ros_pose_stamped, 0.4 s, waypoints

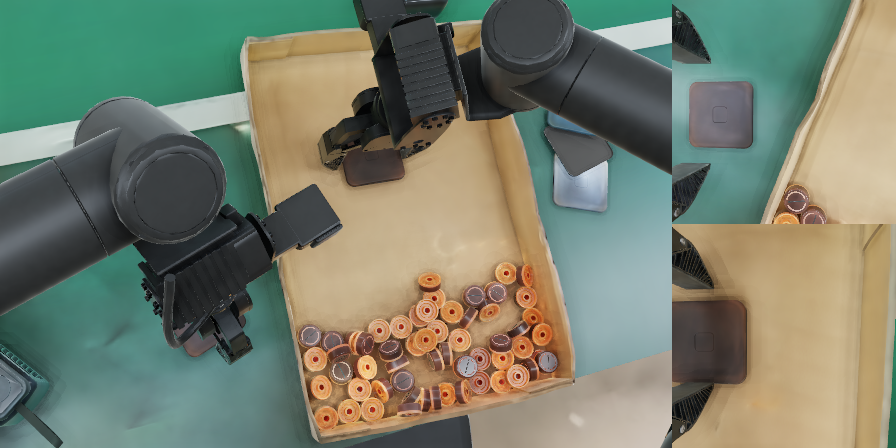R 427 1 13, 1 -1 -100, 18 -98 1, 83. L 243 203 49, -1 0 -100, -85 -52 1, 88. Camera 146 216 859, 22 -19 -96, -5 -98 18
right_pose: {position: {x: 0.4270, y: 0.0011, z: 0.0132}, orientation: {x: 0.996, y: 0.088, z: 0.004, w: 0.004}}
right_gripper: {position: 0.0829}
left_pose: {position: {x: 0.2430, y: 0.2026, z: 0.0491}, orientation: {x: 0.872, y: -0.489, z: -0.003, w: 0.004}}
left_gripper: {position: 0.0876}

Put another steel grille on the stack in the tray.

right_pose: {position: {x: 0.4265, y: 0.0002, z: 0.0237}, orientation: {x: 0.996, y: 0.088, z: 0.004, w: 0.005}}
right_gripper: {position: 0.0876}
left_pose: {position: {x: 0.2430, y: 0.2026, z: 0.0491}, orientation: {x: 0.872, y: -0.490, z: -0.004, w: 0.005}}
